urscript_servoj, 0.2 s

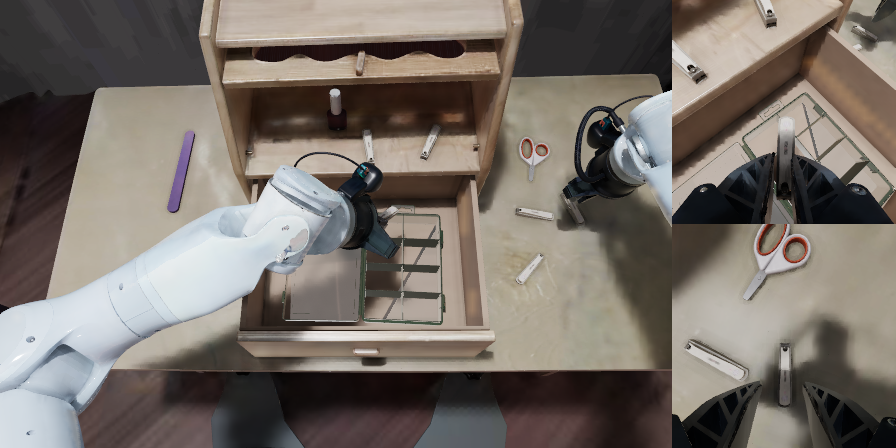R joints -14 -45 -3 -45 52 56 39, 548 -398 67, 16 7 -98, 38 -93 0, 31. L joints 34 -58 -25 -106 -110 59 51, 450 -30 171, 36 -40 -84, -65 -75 8, 13. Camera 150 -9 867, 39 5 -92, 2 -100 -5
servoj([-0.2457, -0.7909, -0.0545, -0.7874, 0.9085, 0.9760, 0.6724]) # right
rq_move(159) # right
servoj([0.5872, -1.0142, -0.4421, -1.8421, -1.9203, 1.0320, 0.8851]) # left
rq_move(215) # left

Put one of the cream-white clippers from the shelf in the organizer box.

rq_move(162) # right
servoj([0.5078, -1.0616, -0.3321, -1.7432, -1.8577, 1.0362, 0.7386]) # left
rq_move(255) # left
